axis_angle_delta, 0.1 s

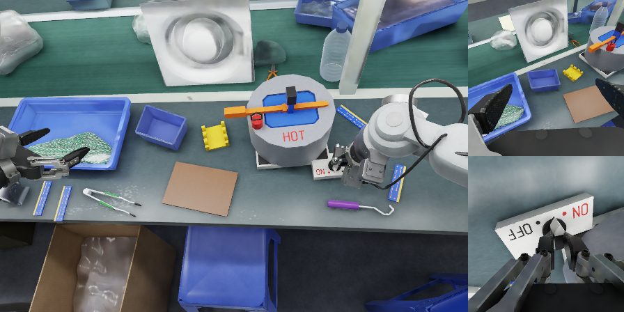R 524 -106 40, 26 21 -94, 10 96 24, 16. L 427 450 331, 77 -32 -56, -38 -92 0, 100. Camera 141 34 850, 44 15 -89, 8 -99 -12

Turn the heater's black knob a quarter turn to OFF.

right position: 0.1 0.1 0.1; rotation: -0.26 -0.23 0.94 19.3; gripper: 0.0
